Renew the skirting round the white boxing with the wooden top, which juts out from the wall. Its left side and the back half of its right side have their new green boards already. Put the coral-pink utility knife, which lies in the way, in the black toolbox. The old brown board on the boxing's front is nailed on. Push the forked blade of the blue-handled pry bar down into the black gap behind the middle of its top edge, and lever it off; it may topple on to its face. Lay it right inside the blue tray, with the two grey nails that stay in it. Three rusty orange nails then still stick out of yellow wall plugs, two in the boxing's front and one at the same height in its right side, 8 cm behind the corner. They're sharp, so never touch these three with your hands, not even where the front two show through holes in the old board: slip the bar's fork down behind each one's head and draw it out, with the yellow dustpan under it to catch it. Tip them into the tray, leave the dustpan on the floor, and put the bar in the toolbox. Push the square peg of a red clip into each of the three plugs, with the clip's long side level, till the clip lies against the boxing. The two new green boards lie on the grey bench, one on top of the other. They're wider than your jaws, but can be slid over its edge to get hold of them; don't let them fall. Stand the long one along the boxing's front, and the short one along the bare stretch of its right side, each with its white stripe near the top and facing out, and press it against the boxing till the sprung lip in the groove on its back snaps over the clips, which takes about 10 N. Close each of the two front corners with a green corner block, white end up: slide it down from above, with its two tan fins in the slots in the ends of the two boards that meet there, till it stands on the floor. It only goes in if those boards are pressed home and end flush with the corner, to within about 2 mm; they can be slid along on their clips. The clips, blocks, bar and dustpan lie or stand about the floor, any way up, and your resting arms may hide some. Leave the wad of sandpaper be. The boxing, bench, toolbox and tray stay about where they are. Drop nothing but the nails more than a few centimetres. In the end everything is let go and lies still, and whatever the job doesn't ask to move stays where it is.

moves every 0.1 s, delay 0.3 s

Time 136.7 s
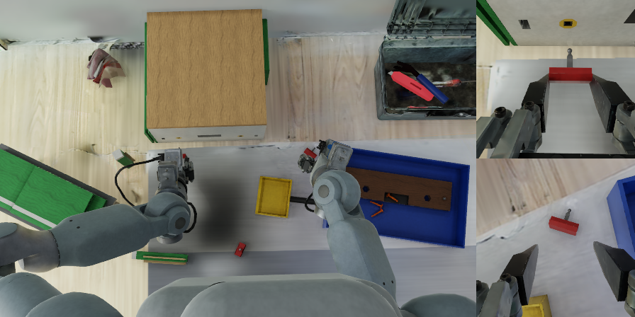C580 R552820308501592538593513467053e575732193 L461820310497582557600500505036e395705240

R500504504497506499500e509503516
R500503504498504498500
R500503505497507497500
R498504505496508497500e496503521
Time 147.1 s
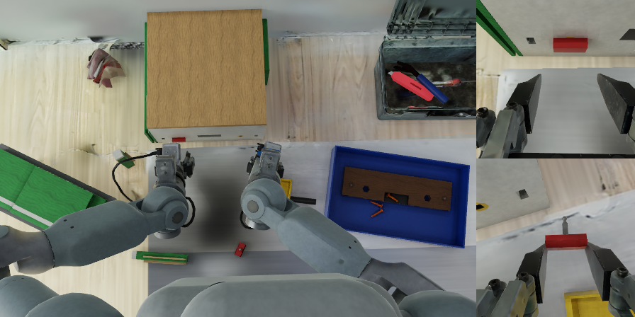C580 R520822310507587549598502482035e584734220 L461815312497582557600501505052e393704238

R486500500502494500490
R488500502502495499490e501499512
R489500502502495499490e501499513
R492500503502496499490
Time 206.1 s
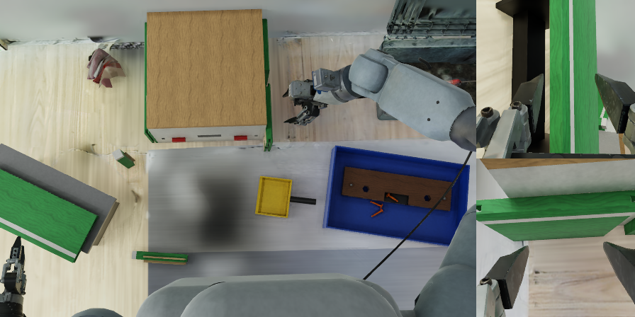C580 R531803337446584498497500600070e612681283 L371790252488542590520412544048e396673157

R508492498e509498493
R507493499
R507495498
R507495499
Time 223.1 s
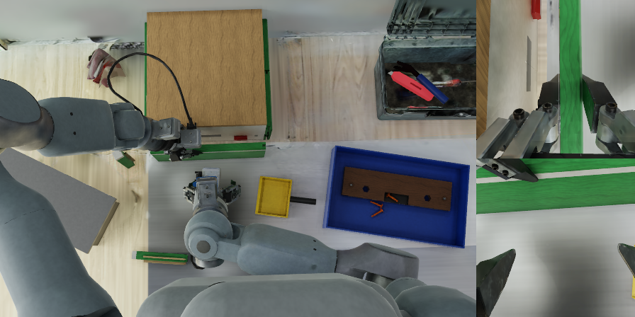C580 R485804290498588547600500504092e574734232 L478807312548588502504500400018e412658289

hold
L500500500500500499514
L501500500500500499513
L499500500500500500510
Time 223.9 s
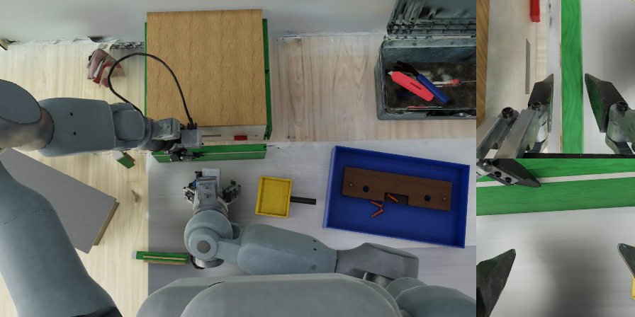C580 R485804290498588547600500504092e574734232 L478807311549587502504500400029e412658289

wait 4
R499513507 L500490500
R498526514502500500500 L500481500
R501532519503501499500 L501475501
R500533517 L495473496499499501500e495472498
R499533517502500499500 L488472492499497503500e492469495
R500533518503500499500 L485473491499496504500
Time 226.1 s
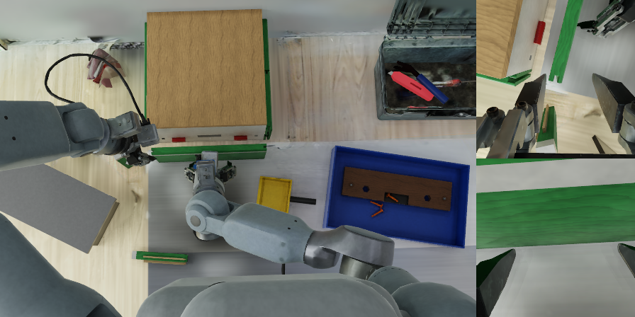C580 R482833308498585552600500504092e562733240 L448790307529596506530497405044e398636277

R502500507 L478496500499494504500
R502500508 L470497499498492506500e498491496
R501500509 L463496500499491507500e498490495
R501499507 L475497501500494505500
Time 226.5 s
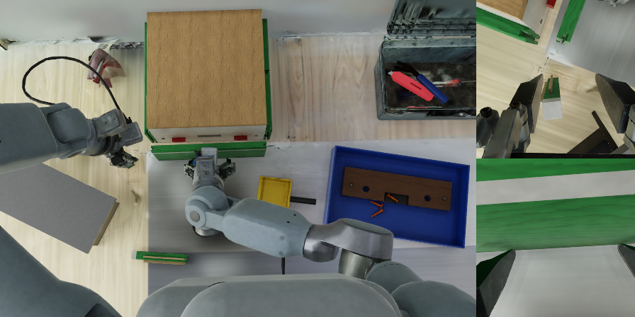C580 R482833310497585552600501504092e562733243 L436789307521598507541498409049e395633274

R501499509 L491498501500497502500
R501500512e498496513
R501497508e500496511
R501494502
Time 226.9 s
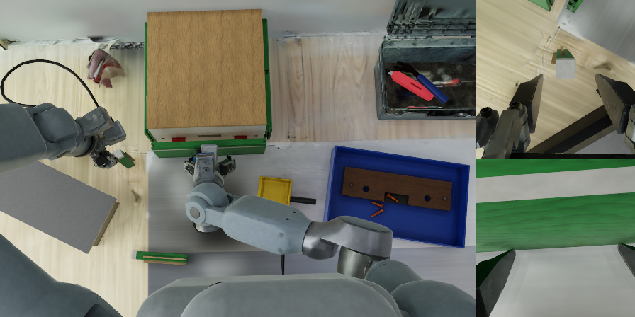C580 R482833312498585552600500504092e562732244 L425789306513599507549500413049e395630273

R502485498
R502476499
R500472500
R499470501
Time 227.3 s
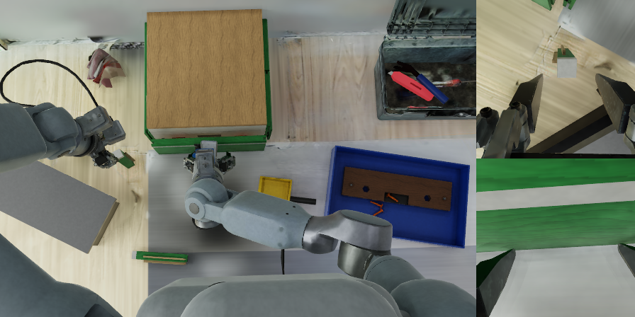C580 R482831314498585552600500504092e562731247 L425788306512599507550500413049e395630272

R500481505
R499493508
R502499509
R502500509
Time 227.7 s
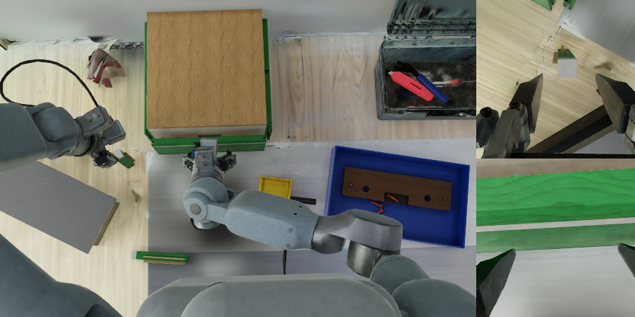C580 R482822314498585552600500504092e566731247 L425788306512599507550500413049e395630272

R501500509e499496512
R500500508e498495512
R501498511
R501498511
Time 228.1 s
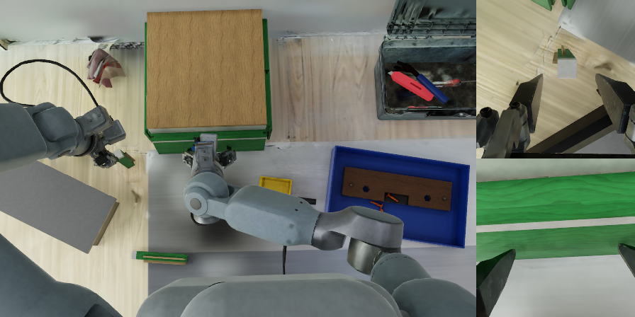C580 R482821316498585552600501504092e566731249 L425788306512599507550500413049e395630272

R501498511
R501499511
R501497511
R502496511
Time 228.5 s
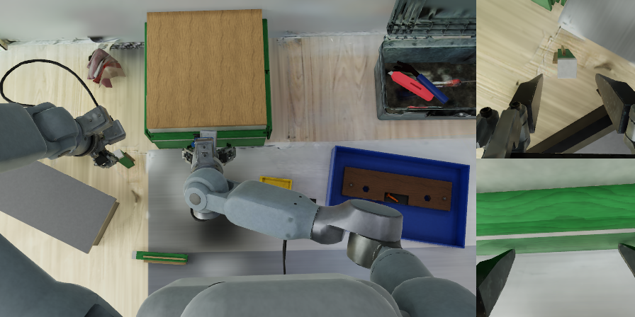C580 R482821318498586552600500504093e566729252 L425788306512599507550500413049e395630272

R509488500e512498504
R516481488e523499499
R514483484
R514483485
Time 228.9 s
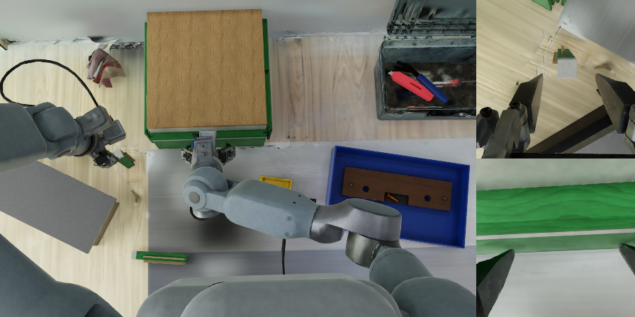C580 R482821318498586551600500504094e566729252 L425788306512599507550500413049e395630272

R522478490
R526477492
R524476492
R523475492
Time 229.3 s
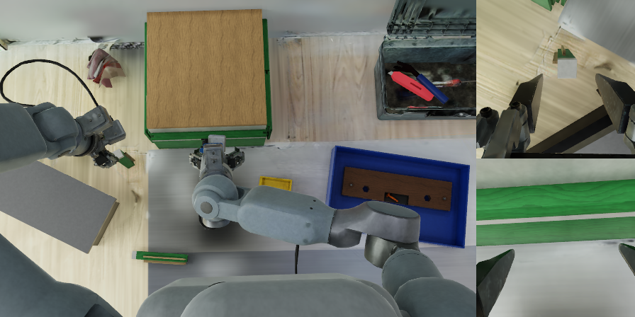C580 R489814314498585553600500504093e576729251 L425788306512599507550500413049e395630272

R523477493
R514485495e514499490
R511489496e510501489
R512489495499501500500
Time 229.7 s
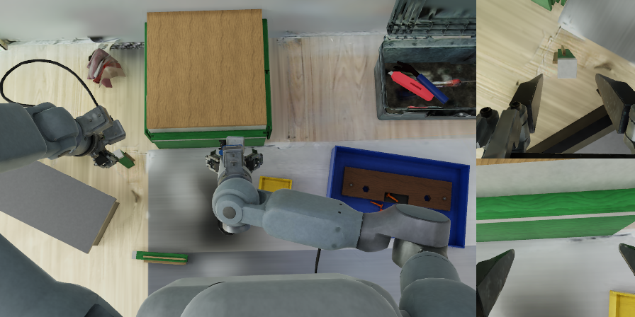C580 R499805311498585553600500504093e587727249 L425788306512599507550500413049e395630272

R514489497
R510491498
R509493498
R508494498
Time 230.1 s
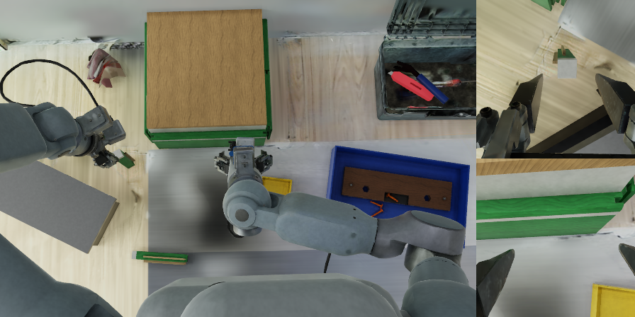C580 R504800309498585552600500504093e593726246 L425788306512599507550500413049e395630272

R507495498e504502490
R506496498e503503489
R506496497
R507496499
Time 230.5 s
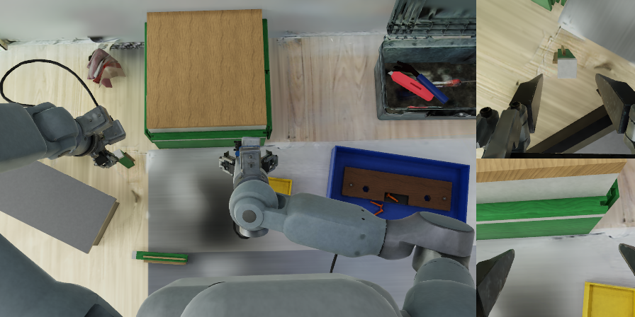C580 R507797309498585552600500504093e596725245 L425788306512599507550500413049e395630272

R506497499
R503498499
R502499499
hold
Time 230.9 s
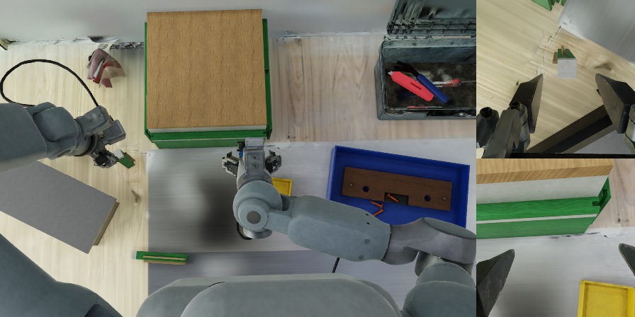C580 R509795308498585552600500504093e597725243 L425788306512599507550500413049e395630272

R502500500
R502500500
R502500500
hold
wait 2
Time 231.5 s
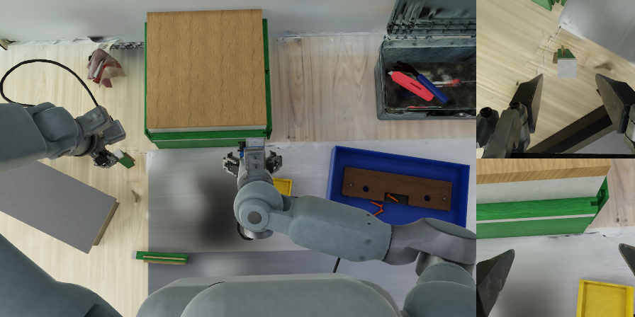C580 R509795308498585552600500503093e598725243 L425788306512599507550500413049e395630272

hold
R501514507497496500500
R502527514495493499500
R507526517496494498500
R505526516496494499500
R503530518495494499500e497498510
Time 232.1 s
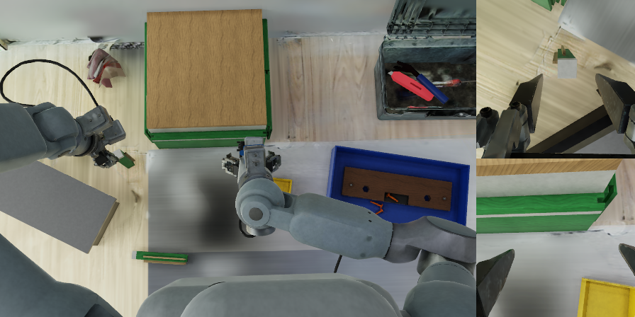C580 R509799309495587549600501508093e598725244 L425788306512599507550500413049e395630272

R505524515497496498500e496498509
R501519514498498499500
R496519514
R494516511
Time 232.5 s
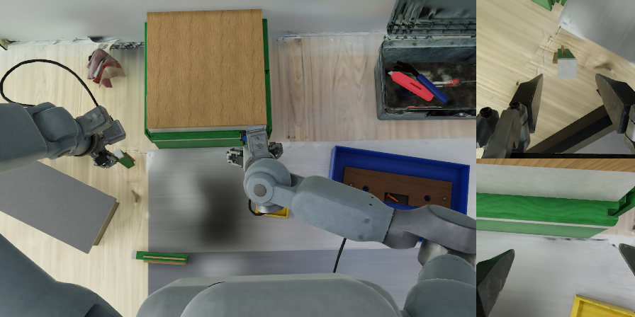C580 R510809315493590543599500517093e598723248 L425788306512599507550500413049e395630272

R493511507
R492506503
R495502502
R498501502500504500500e495499505
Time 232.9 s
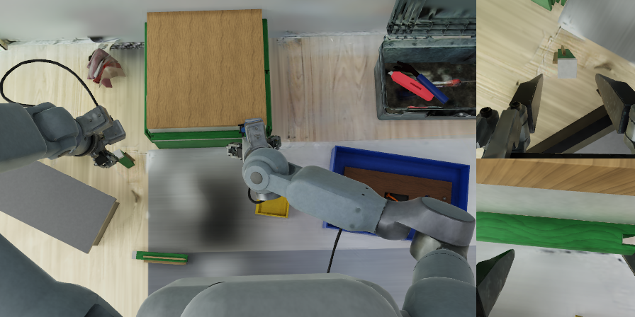C580 R509816320493591542598500518093e594723252 L425788306512599507550500413049e395630272

R499501504500509500500e490502503
R499500504501505500500
R499499505
R502481496501498501500
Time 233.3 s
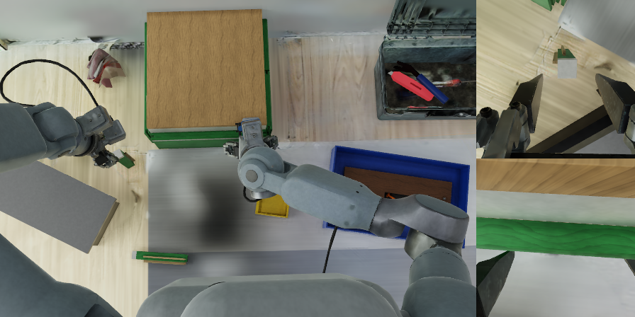C580 R508817320494591541599500514093e592723253 L425788306512599507550500413049e395630272

R505464487501497501500
R502454482502499501500
R497452482503501501500
R494468484503502502500
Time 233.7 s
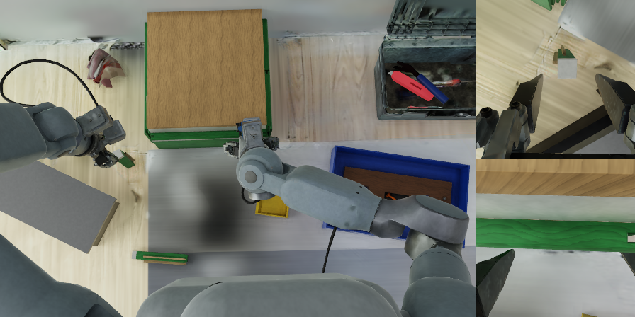C580 R509813319495591542599499513093e593723252 L425788306512599507550500413049e395630272

R496485488504503502500
R499496489503504501500
R499498489502503500500
R498498491502502500500
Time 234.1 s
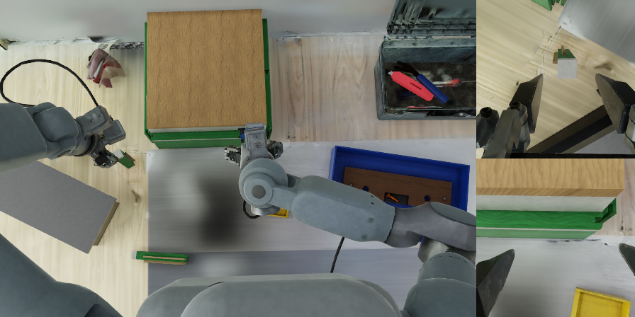C580 R510797313495589546599500510093e598723249 L425788306512599507550500413049e395630272

R497497491502501501500
R498498492502501501500e498506487
R499498492502502500500e496507485
R498499493
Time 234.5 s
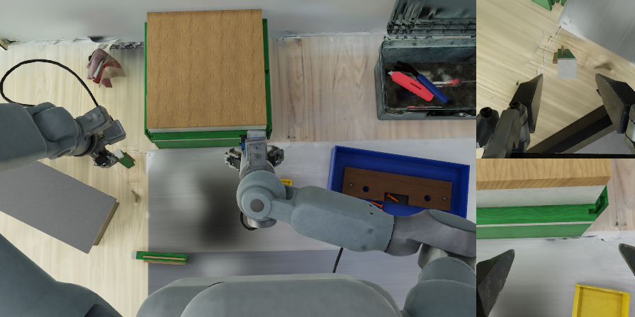C580 R510796310497587550600500506093e598724246 L425788306512599507550500413049e395630272

R496499496
hold
hold
hold
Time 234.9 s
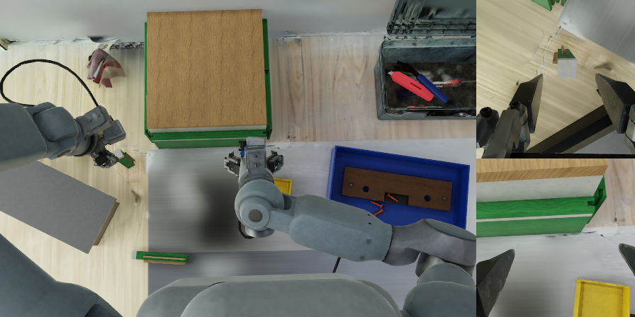C580 R510795308498586551600499504093e598725242 L425788306512599507550500413049e395630273

L499511500
L499520501
L498522500
L498515500
L499512500
L500511501
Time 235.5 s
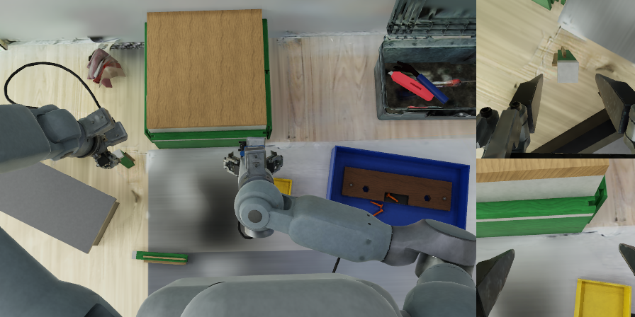C580 R510795308498586551600500504093e597726242 L425793307512599507550500413049e395634274

L500509501
L499508501
L499507500
L499507500
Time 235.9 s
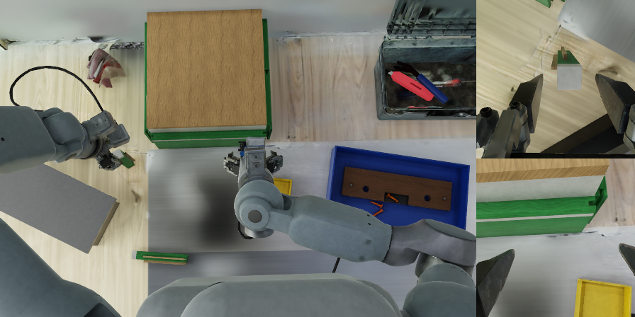C580 R510795308498586551600500504093e597726242 L425798306512599507550500413049e396638276

L499507500
L499505501
L499502501500500500460
L500501501500501500460
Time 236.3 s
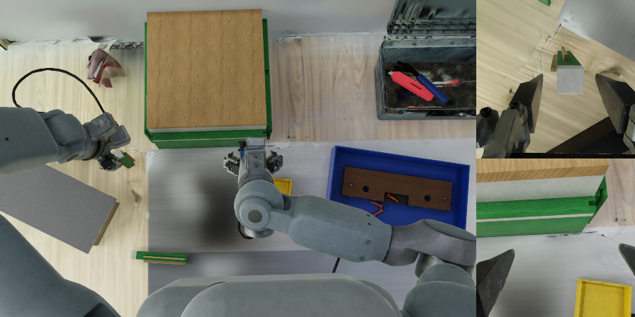C580 R510795308498586551600500504093e597726242 L425800306512599507550500413049e397640277

L500501500500500500462
L500501500500500500479
L499501500500500500479
L499501500500500500479
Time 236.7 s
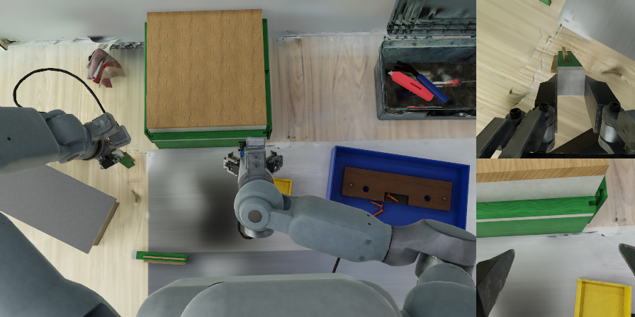C580 R510795308498586551600500504093e597726242 L425801307512599507550500413022e397641278

L500499500
L500497499
L499497500
L498498500
L498500499
L498500498
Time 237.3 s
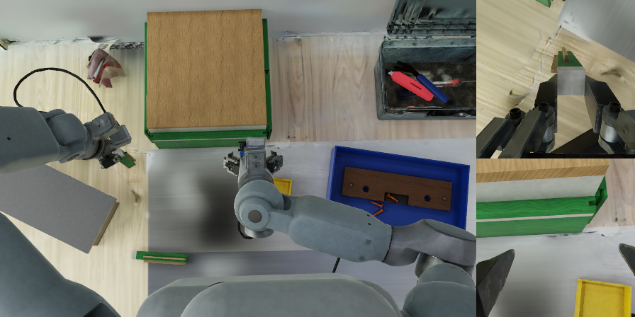C580 R510795308498586551600500504093e597726242 L425801307513599507550500413022e397640278

L498500498
hold
hold
hold
hold
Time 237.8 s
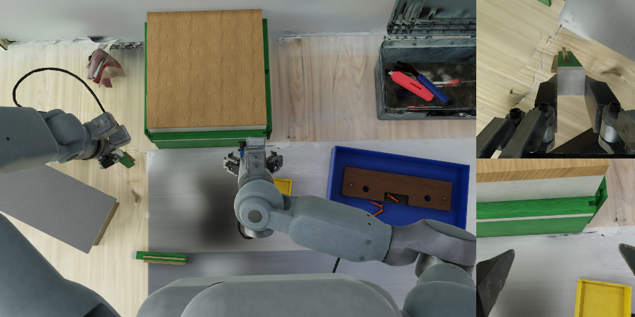C580 R510795308498586551600500504093e598725242 L425800307512599507550500413022e397640277

R494503493501495501500 L501485503500503500490
R489506486501489502500 L503470505500506500490
R489509480500487501500 L504465509501507500490
R490508481501487500494 L506466509501510499490
R487508481501486501494e510497494 L507466510500512500490
R489508483500487501495e509497494 L508470512500511500490
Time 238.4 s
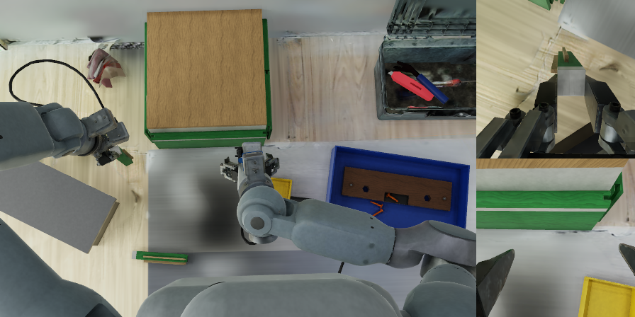C580 R506796305492585552599502513093e600725241 L425793308512599506544500410022e397634276

R490509481500488501494 L511471513501512500490
R488508481501486501495 L513470511501513500490
R490508482501487501500 L514472510501512499490
R490508483501488501495 L519475509500512500490
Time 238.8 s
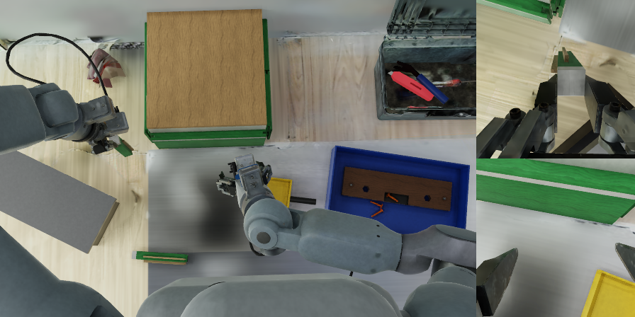C580 R501799298480584551595503532087e603723240 L428780311513599504529500404022e400623275

R489509481501486501500 L523476508500513500490
R491509483501487500500 L525478509501512499490
R491511482501486500495 L514488506501506499490
R485511477501483501500 L506497502
